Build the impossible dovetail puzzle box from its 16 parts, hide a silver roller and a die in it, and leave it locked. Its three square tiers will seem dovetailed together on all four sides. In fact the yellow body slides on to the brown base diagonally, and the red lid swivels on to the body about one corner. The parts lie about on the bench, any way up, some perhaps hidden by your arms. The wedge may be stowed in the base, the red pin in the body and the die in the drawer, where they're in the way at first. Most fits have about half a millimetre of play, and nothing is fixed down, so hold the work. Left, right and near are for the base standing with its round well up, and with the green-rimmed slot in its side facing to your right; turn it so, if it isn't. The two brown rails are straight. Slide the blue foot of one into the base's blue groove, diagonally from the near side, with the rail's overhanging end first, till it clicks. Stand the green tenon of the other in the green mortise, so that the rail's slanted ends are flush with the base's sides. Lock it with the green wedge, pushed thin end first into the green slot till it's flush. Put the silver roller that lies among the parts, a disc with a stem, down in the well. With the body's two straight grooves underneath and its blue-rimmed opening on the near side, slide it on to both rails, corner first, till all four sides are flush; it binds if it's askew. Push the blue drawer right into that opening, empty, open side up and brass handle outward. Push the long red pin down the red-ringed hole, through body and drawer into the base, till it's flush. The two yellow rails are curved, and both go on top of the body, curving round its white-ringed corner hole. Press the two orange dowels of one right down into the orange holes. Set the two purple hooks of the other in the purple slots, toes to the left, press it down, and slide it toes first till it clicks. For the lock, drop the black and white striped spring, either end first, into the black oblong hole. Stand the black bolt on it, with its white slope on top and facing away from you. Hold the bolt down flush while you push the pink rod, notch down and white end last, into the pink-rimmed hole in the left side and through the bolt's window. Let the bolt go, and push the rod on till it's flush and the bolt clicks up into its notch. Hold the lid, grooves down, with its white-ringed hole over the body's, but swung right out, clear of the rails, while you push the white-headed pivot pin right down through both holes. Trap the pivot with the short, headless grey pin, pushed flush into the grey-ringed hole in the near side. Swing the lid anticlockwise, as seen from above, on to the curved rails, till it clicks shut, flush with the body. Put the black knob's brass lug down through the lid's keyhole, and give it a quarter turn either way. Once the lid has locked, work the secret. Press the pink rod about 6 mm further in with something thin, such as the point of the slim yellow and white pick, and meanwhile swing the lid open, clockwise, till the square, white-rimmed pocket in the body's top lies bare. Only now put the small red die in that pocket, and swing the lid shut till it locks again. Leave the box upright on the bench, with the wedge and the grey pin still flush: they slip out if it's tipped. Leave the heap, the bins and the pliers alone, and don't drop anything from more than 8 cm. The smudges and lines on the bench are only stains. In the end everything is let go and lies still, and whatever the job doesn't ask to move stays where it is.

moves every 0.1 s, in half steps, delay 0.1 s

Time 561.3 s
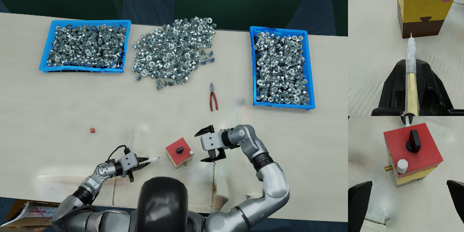C572 R520755305432572487475493597081e568710267 L480780297584545532537497407010e419739247

R474506522505462459500 L556456445502478506490
R483504517503474470500 L535466457502484506490
R487500515504480478500 L525472468502490504490
R495498510505488486500 L516482481502494502490
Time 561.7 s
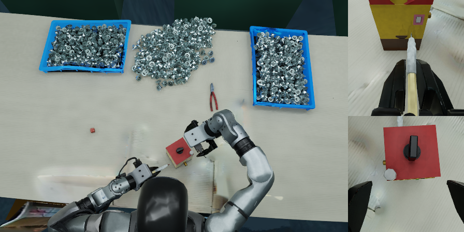C572 R515757307452584475454500589081e559710277 L488774289576548543549500413010e417736244

R493496509505490492500 L511488485
R495496506504494496500 L507494489
R493494507e490486505 L505496492
R494494504e492486505 L504498496
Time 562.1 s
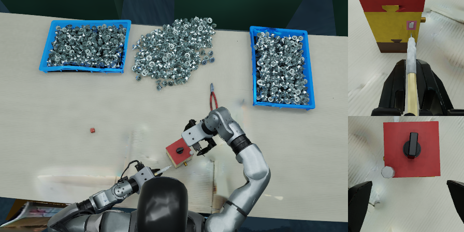C572 R516757308457586473450502587081e557709279 L490773287575549544551501414010e417736244

R492494503 L504496496
R492496503 L504496496
R492492503 L504496498
R492492505 L504496498
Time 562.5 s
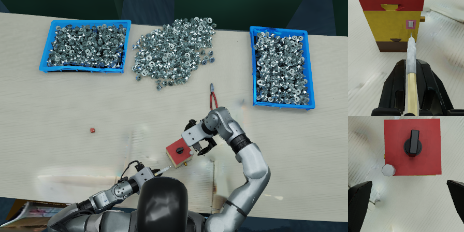C572 R516757308458587473450503586081e556708279 L490773287575549544551501414010e417736244

R492492505 L504496498
R492492505 L504496498
R492492505 L504496498
R492492505 L506496498
R492494503 L504496498
R494496502 L504496498
R494496501
R494496501
